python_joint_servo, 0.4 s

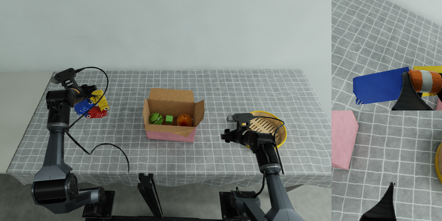R joints -2 56 -46 4 51 -8, 248 -284 187, 57 4 -82, 7 -100 0, 60. L joints 7 74 -83 0 59 -18, 360 345 317, 67 10 -73, 34 -92 19, 32. Camera -154 -21 939, 57 3 -82, 2 -100 -2
right.servo_j([-0.027, 0.986, -0.807, 0.077, 0.883, -0.141])
right.gripper.move(0.060)
left.servo_j([0.128, 1.286, -1.453, 0.008, 1.026, -0.322])
left.gripper.move(0.032)

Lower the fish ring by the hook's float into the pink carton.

left.servo_j([-0.118, 1.217, -1.564, 0.192, 0.965, -0.506])
left.gripper.move(0.000)
